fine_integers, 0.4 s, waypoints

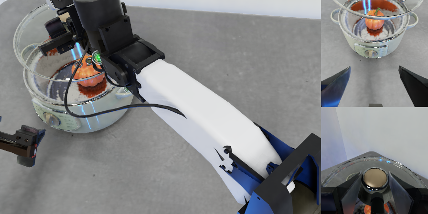R 498 195 258, 69 68 -26, 70 -71 1, 46. L 290 246 181, 67 -13 -73, -19 -98 0, 86. Camera 75 -28 604, 56 6 -83, 10 -99 0
49821,19480,25847,-20186,-8361,-15546,4611,28995,24644,18140,28451,-2783,11322,8561

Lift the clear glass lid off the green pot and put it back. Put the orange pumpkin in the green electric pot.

49526,21099,23817,-20291,-8613,-15248,1560,29069,24553,19091,28173,-2843,11792,8719
